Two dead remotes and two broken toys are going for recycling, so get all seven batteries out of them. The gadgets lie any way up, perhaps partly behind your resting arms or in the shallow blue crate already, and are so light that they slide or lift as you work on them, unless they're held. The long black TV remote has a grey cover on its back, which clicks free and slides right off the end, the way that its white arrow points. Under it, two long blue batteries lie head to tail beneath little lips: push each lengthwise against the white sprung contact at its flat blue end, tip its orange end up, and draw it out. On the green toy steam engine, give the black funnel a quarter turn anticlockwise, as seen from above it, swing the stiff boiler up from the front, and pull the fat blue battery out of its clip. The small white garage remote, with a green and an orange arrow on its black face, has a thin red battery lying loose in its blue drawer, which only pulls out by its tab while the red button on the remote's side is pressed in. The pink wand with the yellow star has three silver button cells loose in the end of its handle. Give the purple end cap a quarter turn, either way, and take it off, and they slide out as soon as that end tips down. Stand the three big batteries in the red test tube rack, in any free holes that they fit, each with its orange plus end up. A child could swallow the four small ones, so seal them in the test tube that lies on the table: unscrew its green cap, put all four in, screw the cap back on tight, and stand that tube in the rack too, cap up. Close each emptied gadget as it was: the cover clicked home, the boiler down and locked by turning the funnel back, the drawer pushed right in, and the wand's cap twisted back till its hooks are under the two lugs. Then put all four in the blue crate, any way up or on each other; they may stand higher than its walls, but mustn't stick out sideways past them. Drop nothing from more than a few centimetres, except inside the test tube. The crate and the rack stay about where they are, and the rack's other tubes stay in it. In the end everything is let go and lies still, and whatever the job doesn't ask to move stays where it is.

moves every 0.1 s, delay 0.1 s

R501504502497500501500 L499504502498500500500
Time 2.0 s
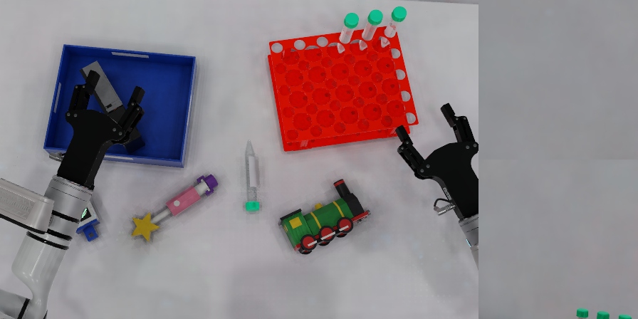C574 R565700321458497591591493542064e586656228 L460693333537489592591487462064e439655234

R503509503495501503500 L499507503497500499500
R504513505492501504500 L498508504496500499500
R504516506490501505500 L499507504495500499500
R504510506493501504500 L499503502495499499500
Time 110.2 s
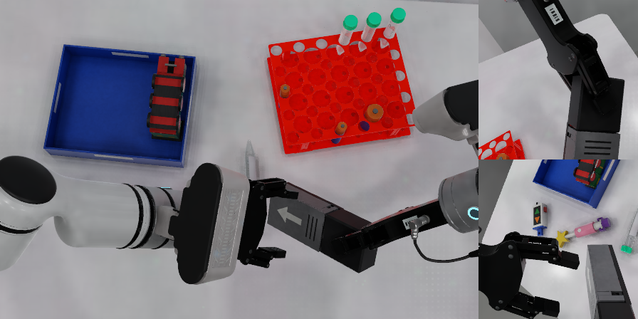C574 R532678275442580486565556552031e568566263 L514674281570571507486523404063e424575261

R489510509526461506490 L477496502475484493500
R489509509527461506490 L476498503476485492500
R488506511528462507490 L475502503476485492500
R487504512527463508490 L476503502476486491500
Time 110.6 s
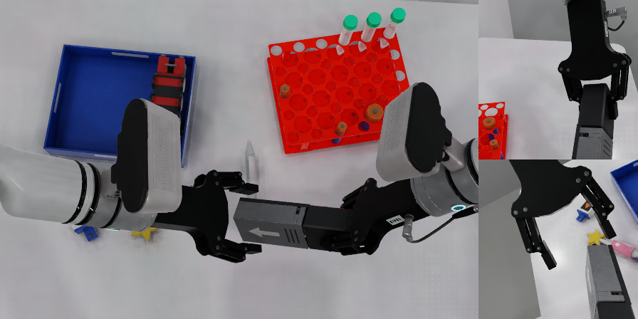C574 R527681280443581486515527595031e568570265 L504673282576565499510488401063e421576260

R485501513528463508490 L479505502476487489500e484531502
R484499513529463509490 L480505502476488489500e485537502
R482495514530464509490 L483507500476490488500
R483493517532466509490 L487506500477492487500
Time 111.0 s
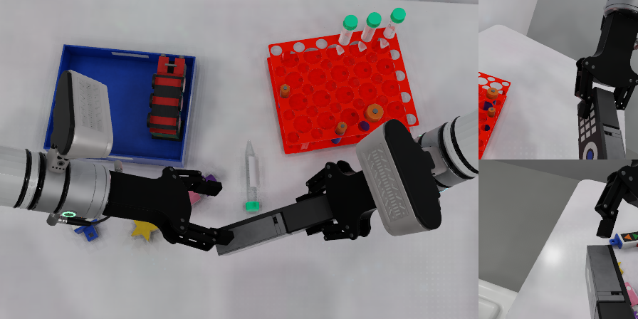C574 R520681285440579488459483590031e570571266 L496675284586551494522453415063e417589261

R482490517531470509490 L493507499478494487500
R483489517528473508490 L498506499480495487500
R488491511520482506490 L502505497487497491500
R493493508513490504490 L504504496492499494500
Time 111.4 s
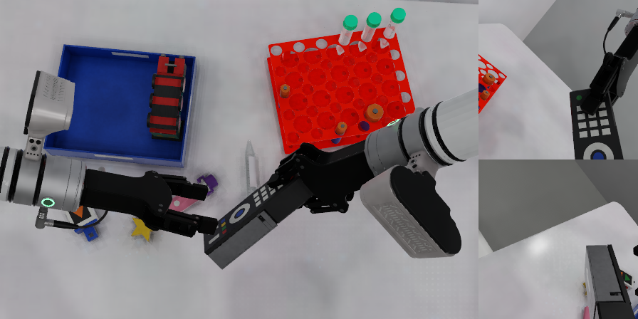C574 R513677291435576495434447553031e573571265 L493677284593535490519429432063e417604262

R498497503505496502490 L503501499496500497500
R499499501 L502501499
hold
hold
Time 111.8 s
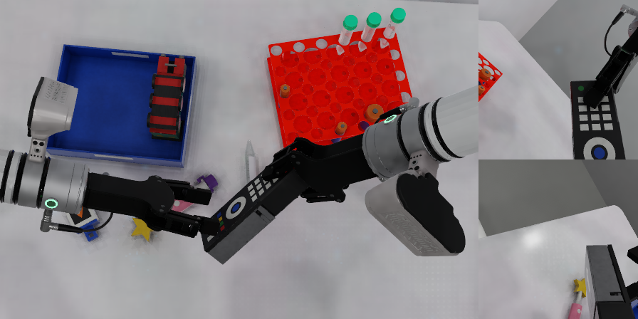C574 R513676292434575496433444548031e575571265 L494677284594532489517426435063e418609262

hold
L503500499
L505501498
L512503498500500499500
L516504498
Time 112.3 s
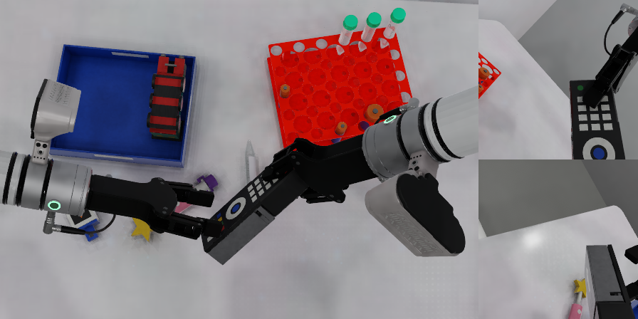C574 R513676292434575496433444548031e575571265 L496678284594532489517426435063e419609262

L513504498
L510503499
L509503499
L509502499
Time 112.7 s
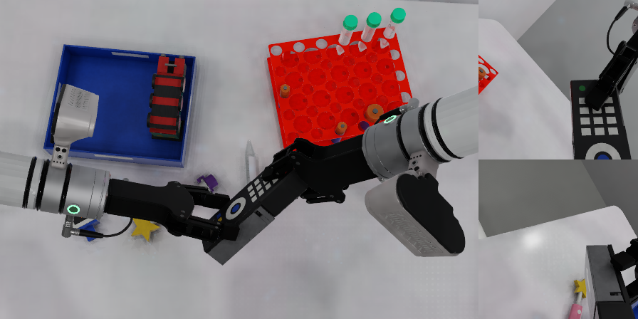C574 R513676292434575496433444548031e575571265 L501679283594531489517426435063e420610263

L508502499
L508502500
L508502499
L508501499
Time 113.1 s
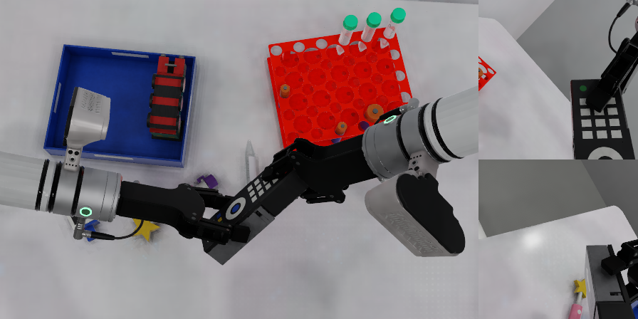C574 R513676292434575496433444548031e575571265 L503680282594531489517426435063e421610263

L505501500500500499460
L502500501501500499460
L500500500500500499460
L500499500500500500460
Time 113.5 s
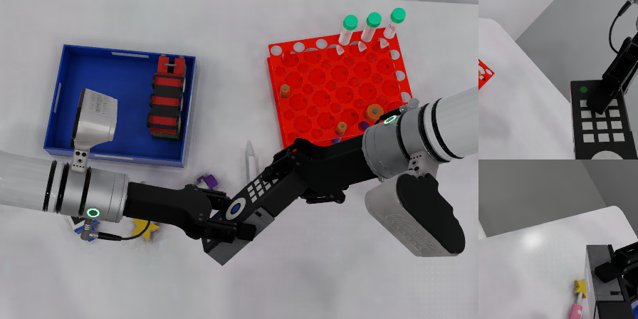C574 R513676292434575496433444548031e575571265 L505680282594531489516426435051e422611263

L500499500500500500460
L500500500500500500460
hold
hold
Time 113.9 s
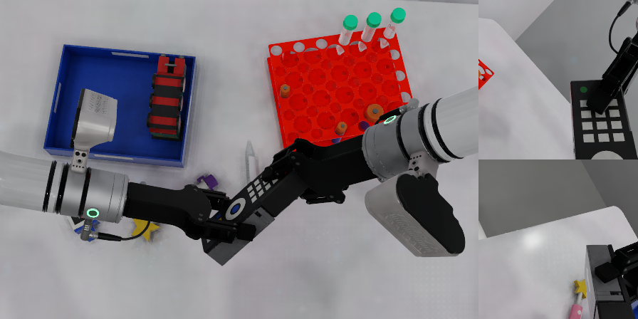C574 R512676292434575496433444548031e575571265 L505680282594531489516426435051e422611263

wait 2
R500500501500500500514
R500500501500500500514
R500500500500500500512
hold
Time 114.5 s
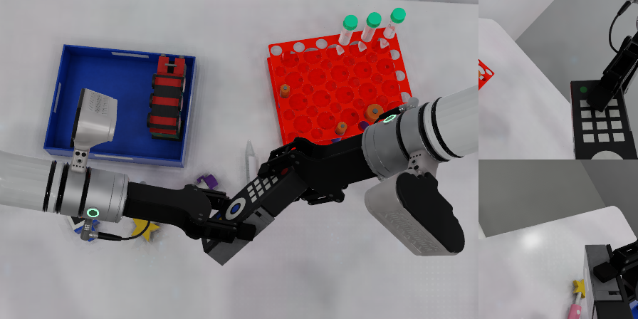C574 R512676292434575496433443548043e575571265 L505680282594531489516426435051e422611263

hold
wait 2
R504496501
R507492501
R516483502
